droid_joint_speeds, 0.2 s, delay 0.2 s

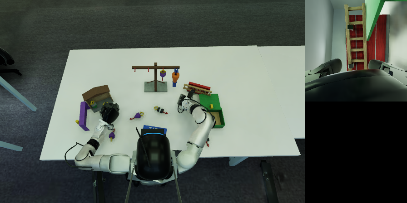R joints -98 -48 135 18 -102 -17 -15, 429 -233 71, 83 -55 0, 1 1 -100, 44, tips -30 60 130, -31 111 124, -56 44 53. L joints -9 71 -39 -4 94 29 22, 345 268 77, 76 50 -43, 55 -83 1, 27, tips 23 66 122, 29 104 124, 53 41 49. Camera -126 -10 995, 48 1 -88, 0 -100 -2

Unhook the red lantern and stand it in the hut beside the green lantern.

[0.00, 0.00, 0.00, 0.00, 0.00, 0.00, 0.00, 0.49, 0.000, 0.000, 0.000, 0.000, 0.000, 0.000, 0.000, 0.000, 0.000, -0.17, 0.10, -0.34, 0.07, -0.17, 0.22, 0.06, 0.86, 0.000, 0.000, 0.000, 0.000, 0.000, 0.000, 0.000, 0.000, 0.000]
